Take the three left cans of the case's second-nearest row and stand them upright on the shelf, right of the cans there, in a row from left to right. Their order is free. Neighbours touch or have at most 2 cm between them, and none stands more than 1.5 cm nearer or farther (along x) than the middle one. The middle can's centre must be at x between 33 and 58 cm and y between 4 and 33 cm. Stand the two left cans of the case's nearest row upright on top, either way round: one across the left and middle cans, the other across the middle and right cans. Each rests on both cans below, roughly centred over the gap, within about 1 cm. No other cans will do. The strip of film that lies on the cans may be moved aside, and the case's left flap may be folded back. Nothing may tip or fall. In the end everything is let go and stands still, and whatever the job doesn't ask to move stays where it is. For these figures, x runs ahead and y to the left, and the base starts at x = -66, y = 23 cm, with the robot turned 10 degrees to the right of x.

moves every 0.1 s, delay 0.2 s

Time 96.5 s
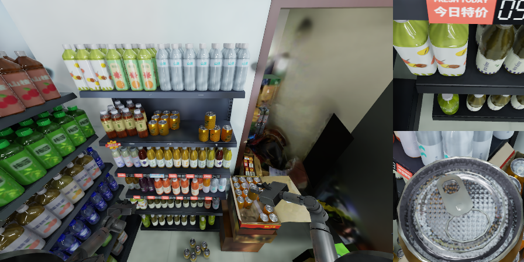C534 R592695383453560565581501558057e610673258 L366774396500568573600500500096e378675274 E500534

R482448512501502500490
R483447511501504500490
R482445508501505500490
R483446506501506501490
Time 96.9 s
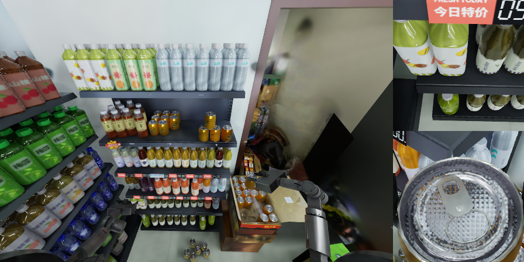C534 R585673388456560568584500554057e602671271 L366774396500568573600500500096e378675274 E500534

R482445505501506501490
R482445505501505500490
R483444505501505500490e482483538
R483445505501506500490e482480539
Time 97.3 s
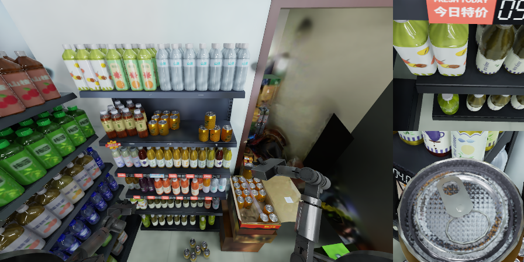C534 R578653390462559571588500548057e594666283 L366774396500568573600500500096e378675274 E500534

R483444504501506500490
R483445504501506501490
R483444504501506501490
R482444504501506500490
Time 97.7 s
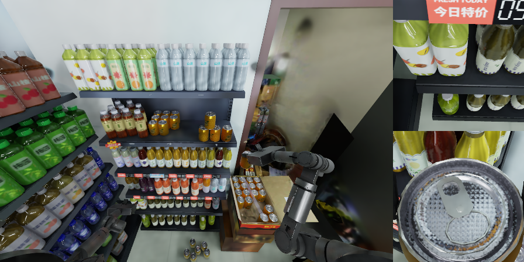C534 R571630391468559574592500539057e584655299 L366774396500568573600500500096e378675274 E500534

R482444504501506500490
R482444504501506500490e484458538
R483445504501505501490e488457535
R485445504501505500490
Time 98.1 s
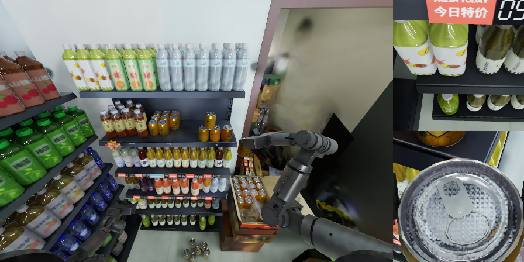C534 R564607393476559577595500531057e574638315 L366774396500568573600500500096e378675274 E500534

R485449503501505500490
R486456503501505501490
R490468502500504501490
R492476501
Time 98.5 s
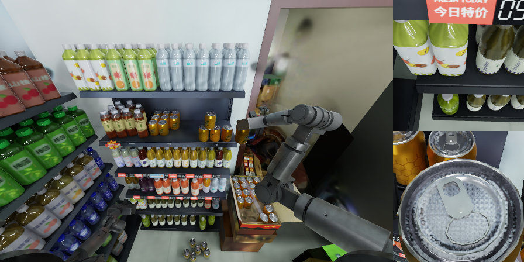C534 R558586395482559579597500523057e569622325 L366774396500568573600500500096e378675274 E500534

R496488500e502490507
R499497499e504499504
R501499500
hold
